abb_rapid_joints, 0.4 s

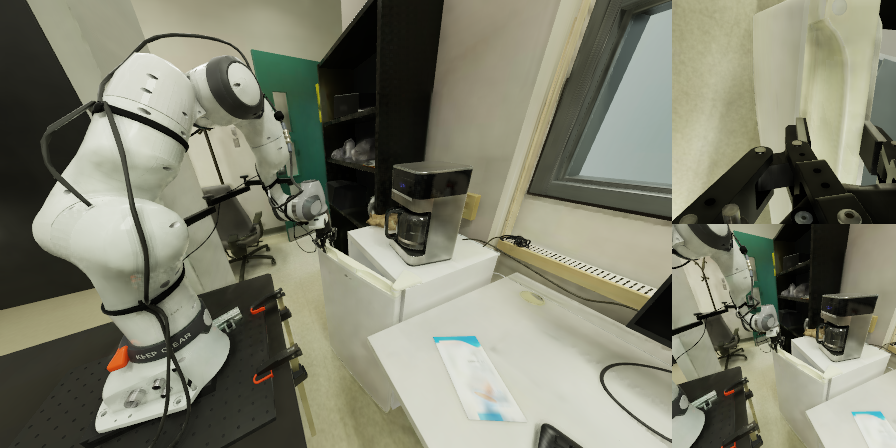R joints 45 36 -7 -124 -2 168 116, 470 350 154, 16 2 -99, 95 28 16, 37. Camera 224 -382 642, 34 84 -42, 91 -40 -7
MoveAbsJ [45.4,36.4,-7.0,-124.2,-1.7,167.7,116.3], vmax, fine, tool0;
g_MoveTo 36.7;

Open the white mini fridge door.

MoveAbsJ [40.7,28.5,-1.7,-137.2,-3.3,171.9,106.8], vmax, fine, tool0;
g_MoveTo 36.4;
